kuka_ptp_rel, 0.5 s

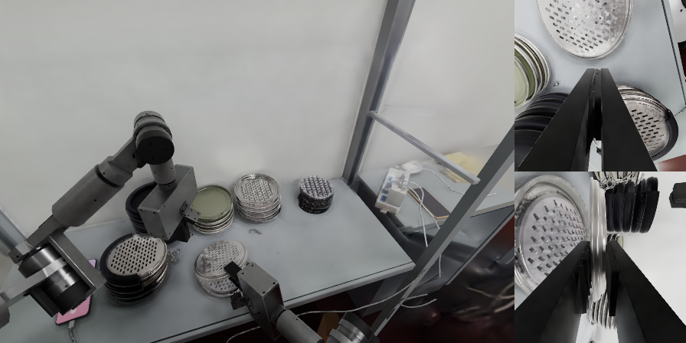R joints 135 -97 -110 -83 -7 26 -77, 583 68 67, 72 63 -29, 21 19 96, 11. L joints -2 83 -59 -76 -47 124 39, 628 187 153, 0 0 -100, -97 24 0, 0. Base. Camera 252 2 643, 79 0 -62, 0 -100 0

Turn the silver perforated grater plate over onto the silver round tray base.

R: PTP_REL {A1 -2.78, A2 0.17, A3 -0.01, A4 -1.13, A5 -0.83, A6 -1.54, A7 0.32}
R: GRIP(6.4)
